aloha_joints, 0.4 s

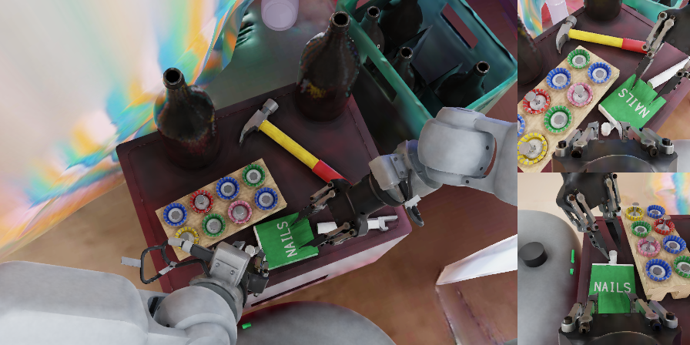R joints 54 9 -114 119 41 -4 -42, 285 -152 378, -2 70 -71, 100 2 -1, 36. L joints -40 -70 93 -133 -130 2 -57, 290 -71 385, 35 -35 -87, -71 -70 0, 27. Camera 136 -25 1389, 25 -10 -96, -36 -93 0
[-0.700, -1.230, 1.625, -2.319, -2.275, 0.029, -0.986, 0.28, 0.939, 0.161, -1.997, 2.078, 0.720, -0.064, -0.741, 0.37]

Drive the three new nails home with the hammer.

[-0.948, -0.762, 1.671, -2.414, -2.040, 0.517, -0.495, 0.28, 0.998, 0.018, -1.965, 2.179, 0.900, -0.372, -0.494, 0.37]
